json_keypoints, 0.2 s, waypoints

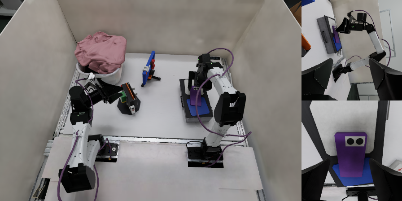R 372 -263 133, 28 -1 -96, -7 -100 -1, 86. L 223 182 307, 65 -76 -3, -17 -19 97, 82. Camera -200 26 988, 49 0 -87, 4 -100 2
{"right": {"points": [337.9, -261.3, 248.2, 375.5, -209.9, 133.6, 367.9, -315.3, 132.5]}, "left": {"points": [144.9, 272.6, 310.6, 214.5, 172.2, 355.7, 232.3, 191.7, 257.6]}}

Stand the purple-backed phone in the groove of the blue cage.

{"right": {"points": [341.9, -263.2, 223.5, 377.3, -212.5, 107.8, 369.7, -318.1, 107.7]}, "left": {"points": [144.8, 272.5, 311.4, 214.5, 171.8, 356.4, 232.2, 192.0, 257.5]}}
